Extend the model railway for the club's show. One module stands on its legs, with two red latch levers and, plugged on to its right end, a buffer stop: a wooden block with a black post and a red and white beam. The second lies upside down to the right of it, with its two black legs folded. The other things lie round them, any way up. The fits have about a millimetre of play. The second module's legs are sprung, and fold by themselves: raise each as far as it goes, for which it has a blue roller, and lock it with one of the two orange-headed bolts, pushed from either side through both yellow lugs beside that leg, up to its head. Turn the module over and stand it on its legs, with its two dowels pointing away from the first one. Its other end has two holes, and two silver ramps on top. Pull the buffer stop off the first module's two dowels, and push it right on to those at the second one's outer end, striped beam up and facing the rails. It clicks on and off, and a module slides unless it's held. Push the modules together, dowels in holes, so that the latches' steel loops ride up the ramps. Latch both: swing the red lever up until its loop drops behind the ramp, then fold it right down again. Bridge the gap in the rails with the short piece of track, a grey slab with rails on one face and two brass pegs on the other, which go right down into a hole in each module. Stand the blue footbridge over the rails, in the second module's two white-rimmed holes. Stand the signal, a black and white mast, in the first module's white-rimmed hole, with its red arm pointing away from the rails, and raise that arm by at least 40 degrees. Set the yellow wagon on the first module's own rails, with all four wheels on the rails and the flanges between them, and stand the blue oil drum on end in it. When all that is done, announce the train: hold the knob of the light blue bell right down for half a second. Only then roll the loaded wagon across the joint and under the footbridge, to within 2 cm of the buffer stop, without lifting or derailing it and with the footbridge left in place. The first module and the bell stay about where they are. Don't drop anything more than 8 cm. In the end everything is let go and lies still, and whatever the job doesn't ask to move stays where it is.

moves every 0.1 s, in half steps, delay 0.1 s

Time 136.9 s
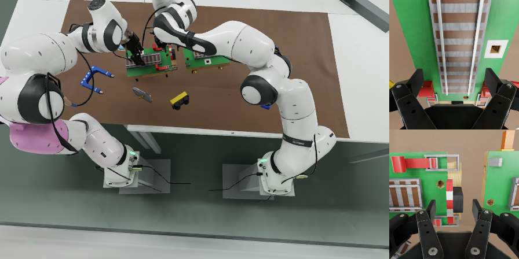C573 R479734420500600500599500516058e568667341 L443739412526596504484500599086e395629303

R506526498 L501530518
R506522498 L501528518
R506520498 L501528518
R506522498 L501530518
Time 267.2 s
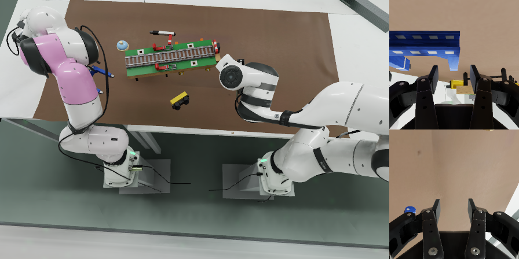C573 R561718374530582548498450586045e635630276 L378755410570563466543501590048e399653356

L522522491
L516518495
L514516497
L512516499
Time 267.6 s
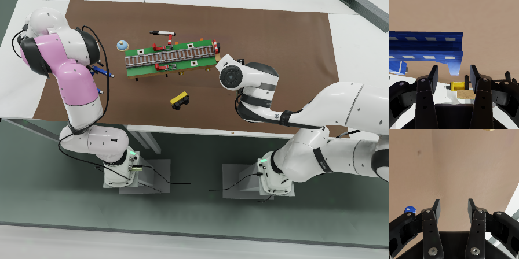C573 R561718374530582548498450586045e635630276 L382758408569563466543501590048e401652355

L512516499
L512518499
L512516501
L510514501
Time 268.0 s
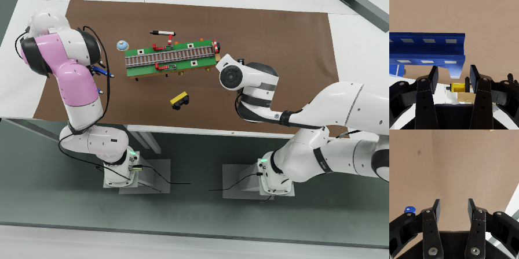C573 R561718374530582548498450586045e635630276 L384760406569563466543502590048e401651355

L504510504
L500506506
L498504508506500500500
L498504508506500500500
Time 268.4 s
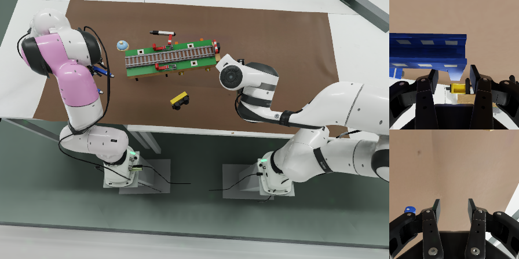C573 R561718374530582548498450586045e635630276 L385761406569563466543502590048e402651355

L498504508506500500500
L496504506
L498502504
hold
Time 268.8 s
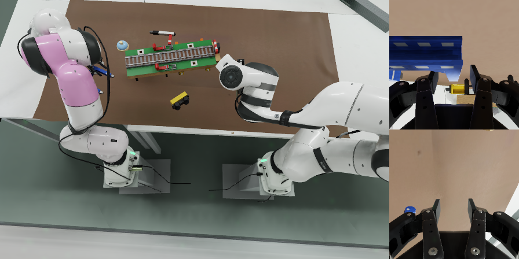C573 R561718374530582548498450586045e635630276 L385761407570564467543500590048e402651355

hold
hold
hold
L498500500500500502460
L498500500500500502460
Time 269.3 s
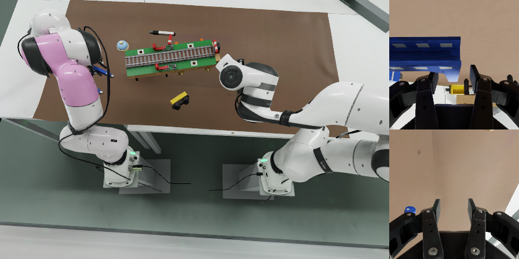C573 R561718374530582548498450586045e635630276 L385761407570564467543499590048e402651355

L498500498500500500460
L500500498500500500469
L500500498500500500483
L500500498500500500483
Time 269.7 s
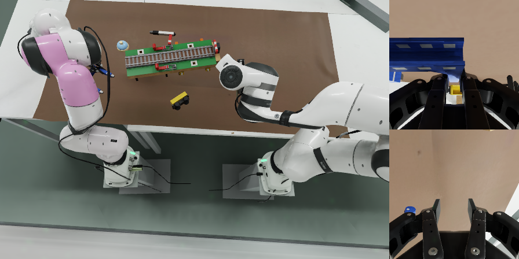C573 R561718374530582548498450586045e635630276 L385762407569564468543499590017e402651355

L500500498500500500483
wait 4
L500476500
L500454500
L502420500
L504392496
L518364493504508498490
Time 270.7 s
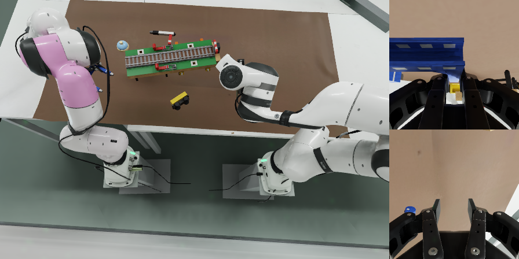C573 R561718374530582548498450586045e635630276 L385757408570565469543497590017e402649352

L527346490510514495490
L548350491520520495490
L561358488526526493490
L571384486530530492490
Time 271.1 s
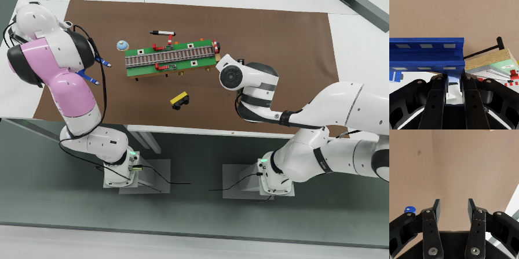C573 R561718374530582548498450586045e635630276 L390737409570565472548486587017e402641341

L577404484533532490490
L577424484535534490490
L575440486538534492490
L574450490540534494490
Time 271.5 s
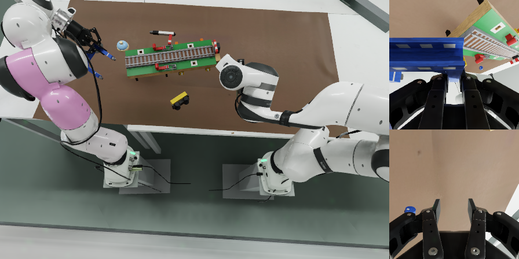C573 R561718374530582548498450586045e635630276 L402722409571565473558467575017e402634328

L574454492542534494490
L574456492542534496490
L574458492542534496490
L574462494542534496490
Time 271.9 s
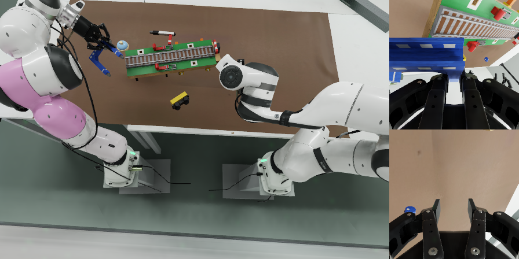C573 R561718374530582548498450586045e635630276 L415715409571566476566449555017e402631319

L572466494544534495490
L572468496544534497490
L572470498544534497490
L574470500544534497490
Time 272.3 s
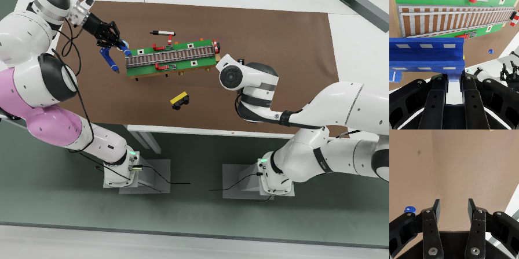C573 R561718374530582548498450586045e635630276 L427711409570568478571437530017e401629311

L574472500544534497490
L576474502544534497490
L576474502544532495490
L578476504544532495490
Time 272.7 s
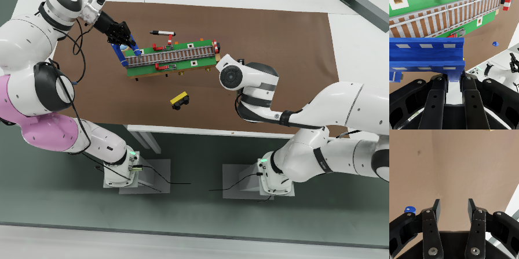C573 R561718374530582548498450586045e635630276 L440708408568571481572431503017e400629306

L578476506546532495490
L581476507546532495490
L583478507546532495490e509498477
L583478507544532495490e511498481
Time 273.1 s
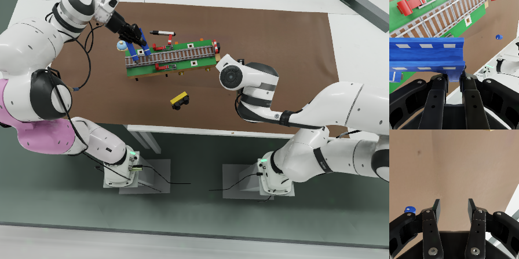C573 R561718374530582548498450586045e635630276 L452707408567573485569432475017e399629303

L583482507544532497490
L579484510546532497490
L579484510546532497490
L581486509546532497490
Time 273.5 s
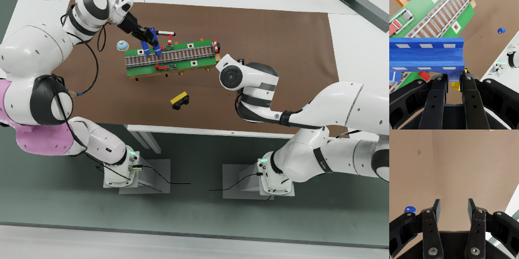C573 R561718374530582548498450586045e635630276 L465707409565575489561439449017e401628301

L583488509546532497490
L585490509546534499490
L585492509546534499490
L587494509546532499490
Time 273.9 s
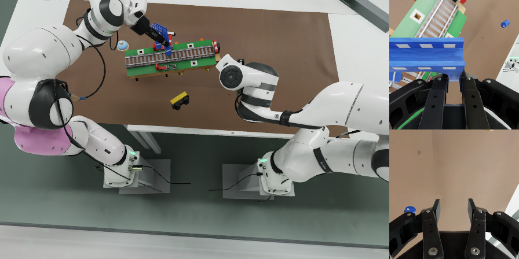C573 R561718374530582548498450586045e635630276 L477708409564576495550453427017e402628301

L587498511546532499490
L587506513544532501490
L587512513544532501490
L589522517544532503490
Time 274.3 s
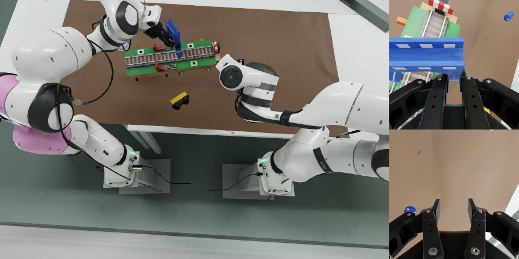C573 R561718374530582548498450586045e635630276 L489709408564577502536472411017e403628301

L591532521544532503490
L569526522532524502490
L555534521524518503490
L541536522520514501490
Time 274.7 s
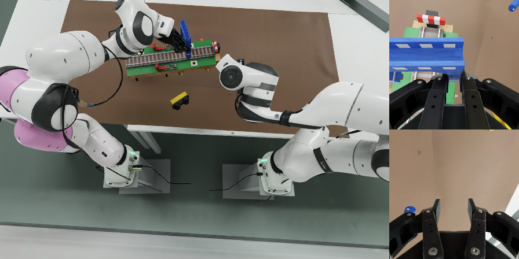C573 R561718374530582548498450586045e635630276 L500715408563577507523490403017e406628304

L535536522518510501490
L533534518514510501490
L531522516510508499490
L525516519508504500490
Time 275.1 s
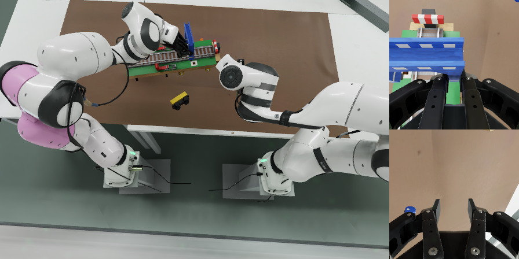C573 R561718374530582548498450586045e635630276 L503722409563577509518497402017e409628307

L521512519506502498490
L519510517
L519510515
L519510517
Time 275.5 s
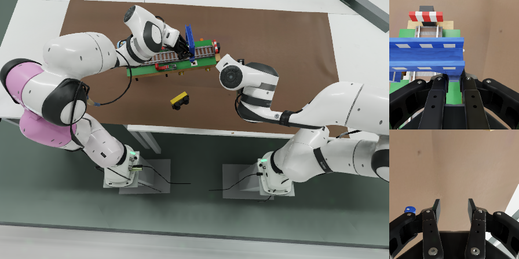C573 R561718374530582548498450586045e635630276 L504725409563577510517499402017e411629308

L519510517
L519508517
L519502517
L519496517
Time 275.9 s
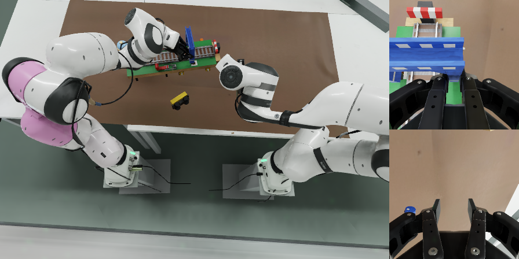C573 R561718374530582548498450586045e635630276 L504728409563577510517499402017e412629309

L519492517
L519490517
L519492517
L517494515
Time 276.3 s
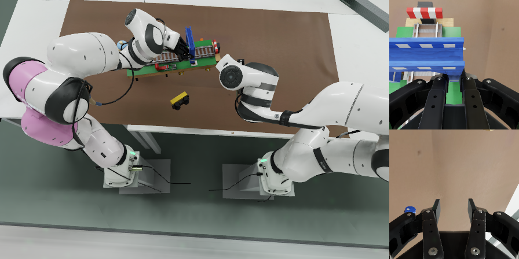C573 R561718374530582548498450586045e635630276 L504728409563577510517499401017e413629310

L511496513
L505500510
L500500506
hold
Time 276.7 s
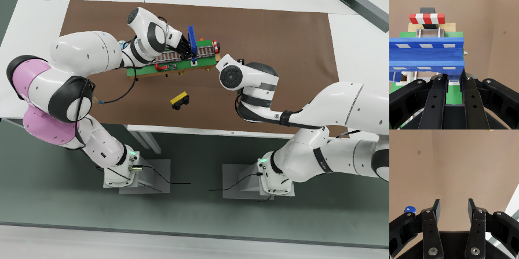C573 R561718374530582548498450586045e635630276 L506727411564576511517500401017e414629311

L496498498
L496498498
L496498496
L498498496
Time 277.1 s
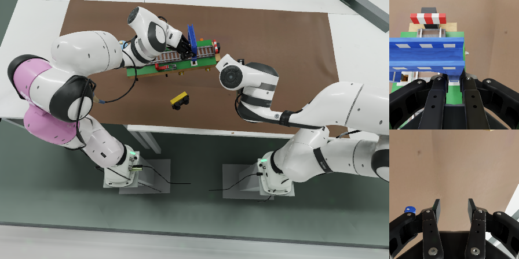C573 R561718374530582548498450586045e635630276 L506727411563577511517500401017e414629311

L498498496
L498498494
L498498494
L498498494
L498498494
L498498496
L498498496
L498498496
L498498494
L498498494
L498498494
L498500496
L498500496
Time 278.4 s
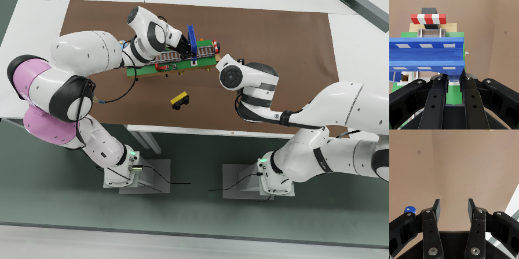C573 R561718374530582548498450586045e635630276 L506727411564576511517500401017e414629311

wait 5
L502502502
L504502502
L504506502498500500490
L504510504
L504512504
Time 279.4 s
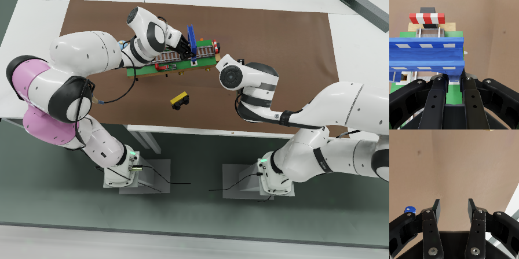C573 R561718374530582548498450586045e635630276 L506727411564576510516500401017e414629311

L504516506
L504516506
L504514508
L504512508
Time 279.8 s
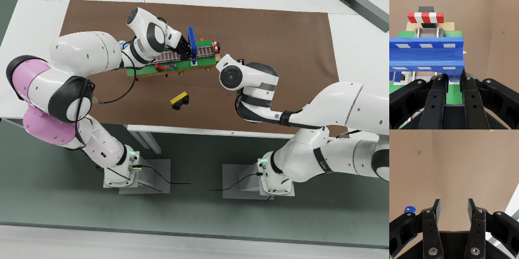C573 R561718374530582548498450586045e635630276 L506728410564576510516499401017e414629311

L505512510
L505512510
L505512510
L505510510
L505508510
L505504510
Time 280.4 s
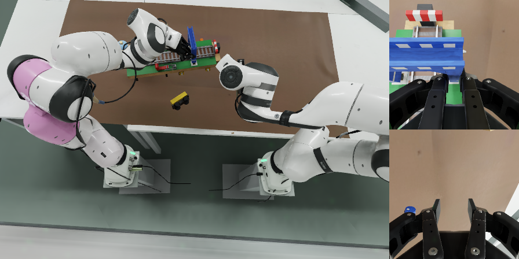C573 R561718374530582548498450586045e635630276 L506729410564576509516499401017e414629311

L505498510
L505498510
L502498508
L502498506
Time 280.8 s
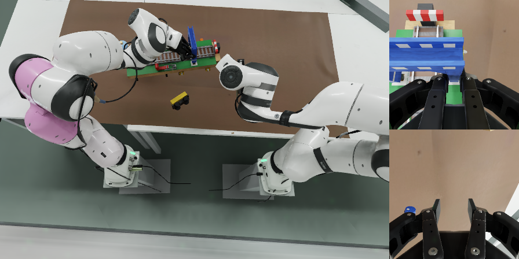C573 R561718374530582548498450586045e635630276 L506729411564576510516499401017e415629312

hold
hold
hold
hold
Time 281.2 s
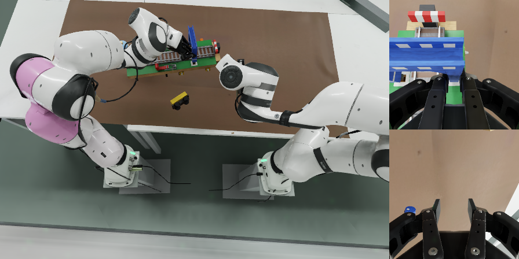C573 R561718374530582548498450586045e635630276 L507729411564576510516499401017e415629312

hold
L500506498
L500512498
L500512498
L498518496
L498520496
L500516496
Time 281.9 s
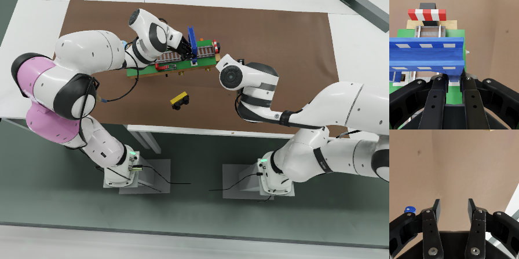C573 R561718374530582548498450586045e635630276 L507730412564576510517499401017e416630313

L498518496
L498522496
L498524496
L496530496
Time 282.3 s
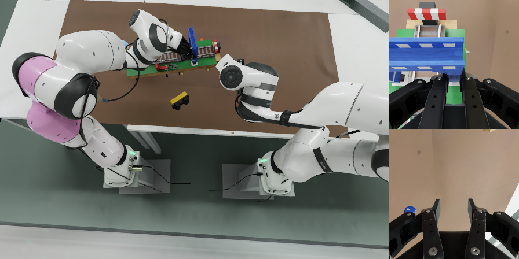C573 R561718374530582548498450586045e635630276 L507731412565576510517499401017e416630313

L496534496
L500500500500500500490
L500500500
hold
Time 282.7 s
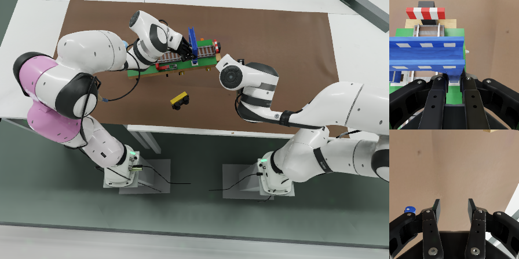C573 R561718374530582548498450586045e635630276 L507732412565575510517499401017e417630314

hold
L498504500
L496510498500500502490
L494512498
L494518498498500504490
L494524498
L494528498
L494534498
L494540498
L494538498
L496526498
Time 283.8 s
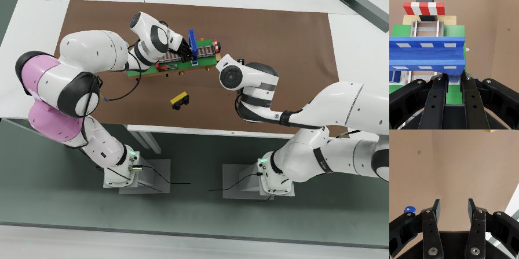C573 R561718374530582548498450586045e635630276 L507734412565576510517498401017e418630314

L494526498
L494526498
L494526498
L494526498
L492526498
L492526498
L492526498
L496516498
L498506500500500500490
L498506500
L498506500
L498506500500500500529
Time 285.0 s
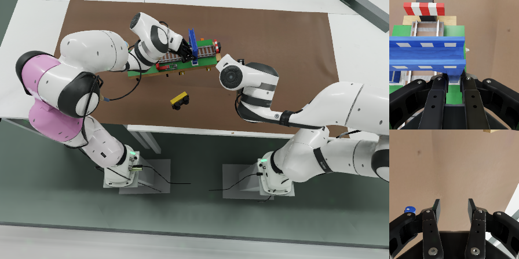C573 R561718374530582548498450586045e635630276 L507734412565575510517498401017e418630315

L498508500500500502529
L496508500500500502529
L498506498500500502520
L500504496500502500507
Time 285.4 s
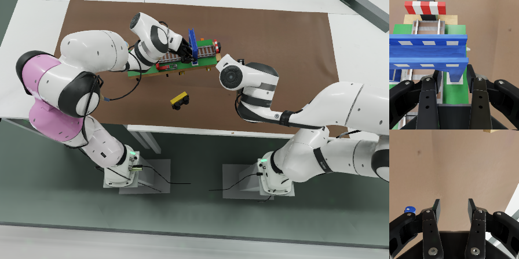C573 R561718374530582548498450586045e635630276 L507734412565575510517499402042e418630315

L500502496
hold
hold
hold
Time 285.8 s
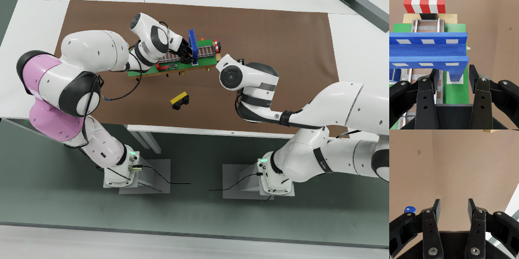C573 R561718374530582548498450586045e635630276 L507735412565576510517499401046e418630315

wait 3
L484488493
L467476490
L447464487
L433452480
L424442474500500502500
L422438472500498504500
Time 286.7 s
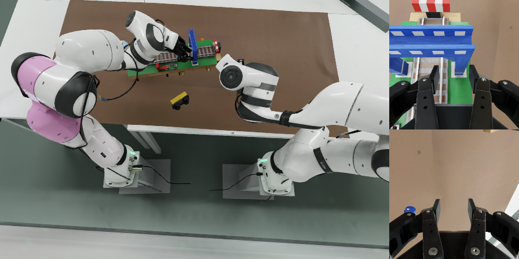C573 R561718374530582548498450586045e635630276 L502732413565575511517500401046e415630313

L437446484505490514500
L452458495509482522500
L463470510516476531500
L471480524522470535500
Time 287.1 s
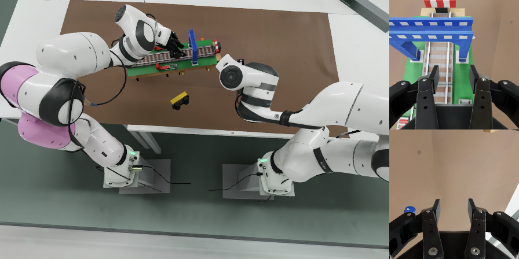C573 R561718374530582548498450586045e635630276 L494725414560579516521504402046e409628306

L474486532524470537500
L472490536524470539500
L468492542522470539500
L467492548522470539500
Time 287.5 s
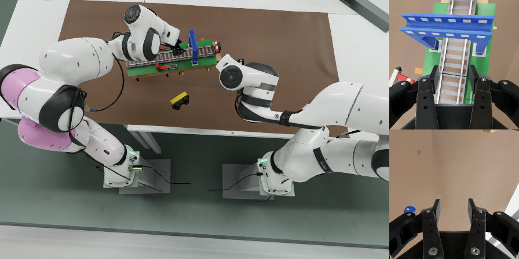C573 R561718374530582548498450586045e635630276 L491723418540586532532520407046e410628303

L467496556522472541500
L472496564520474541500
L474498572516476543500
L474500578513476545500
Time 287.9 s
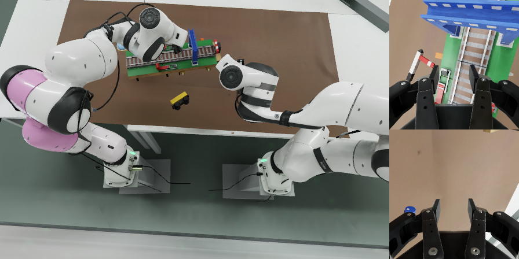C573 R561718374530582548498450586045e635630276 L486722424516587546537538415046e415628304

L473502586511478545500
L471502592509480548500
L470508598503484548500
L468510604499486550500
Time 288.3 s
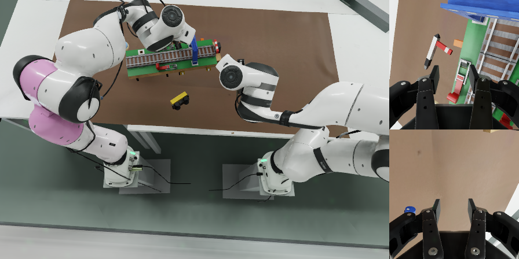C573 R561718374530582548498450586045e635630276 L481724433490586550533550420046e419630312

L470514608493492548500
L470516610489494547500
L474520608480502543500
L476522604474506542500
